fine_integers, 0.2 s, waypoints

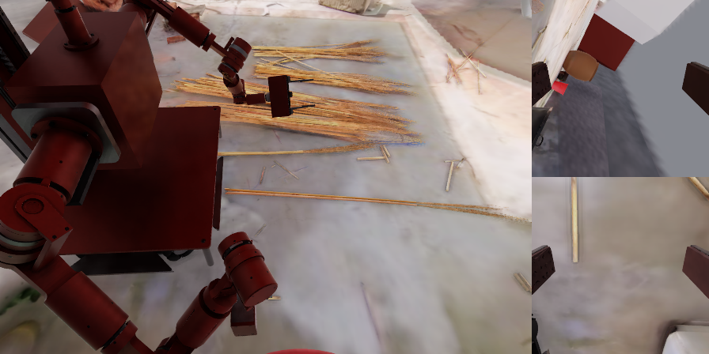R 322 -414 218, 3 -2 -100, 1 -100 2, 94. L 585 410 211, 98 -9 16, -9 53 84, 94. Camera 352 -623 951, 3 63 -78, 100 -5 0
32204,-41409,21766,31256,185,399,9398,58511,40992,21116,7685,12365,7718,9388

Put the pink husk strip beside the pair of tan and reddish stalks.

32205,-41409,21768,31263,177,393,9398,59263,40175,20497,5755,13332,7696,9391
